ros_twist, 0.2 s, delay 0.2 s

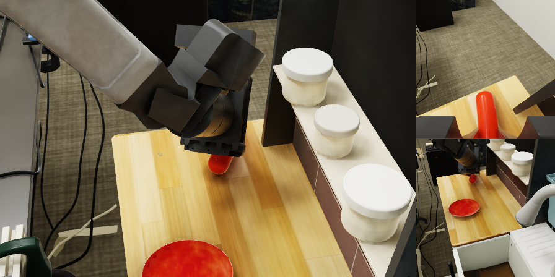R 345 217 16, 39 70 -60, 90 -44 7, 23. Camera 218 -365 525, 14 76 -64, 98 -18 0

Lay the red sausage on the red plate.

twist: {linear: {x: -0.054, y: -0.163, z: 0.084}, angular: {x: 0.09, y: -0.01, z: -0.35}}
gripper: {position: 0.000}
